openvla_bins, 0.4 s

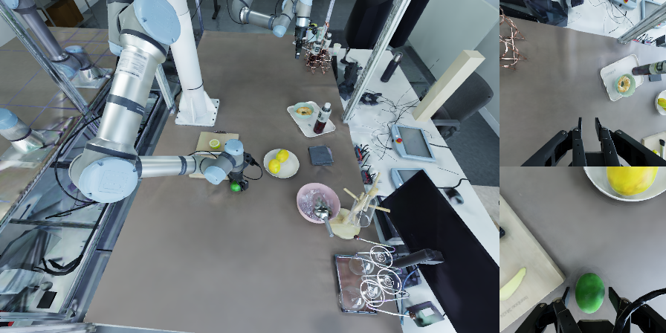R -67 98 1120, -1 58 82, 74 55 -38, 78. L 319 -740 1443, -3 78 62, -6 62 -78, 30. Camera 1001, 1 -57 -82

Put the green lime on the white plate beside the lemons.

128 128 128 128 128 128 109 128 128 128 128 128 128 89
